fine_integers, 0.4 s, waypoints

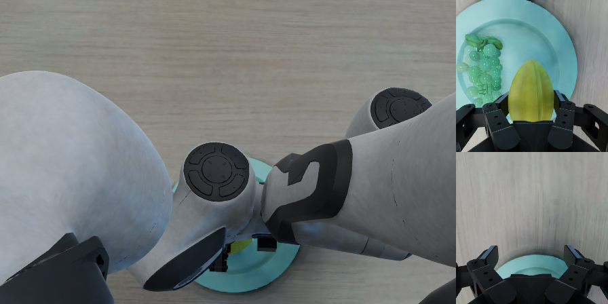R 398 -174 108, 1 0 -100, -100 0 -1, 85. L 342 17 80, 1 0 -100, -100 2 -1, 52. Camera 150 1 930, 37 1 -93, 2 -100 0
39759,-17442,10775,-22203,22160,-70,8496,34194,1722,8024,-21957,22338,-138,5222

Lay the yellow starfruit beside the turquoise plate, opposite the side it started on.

40293,-14595,10674,-22251,22199,52,8500,34397,4261,9671,-22148,22275,-133,1276
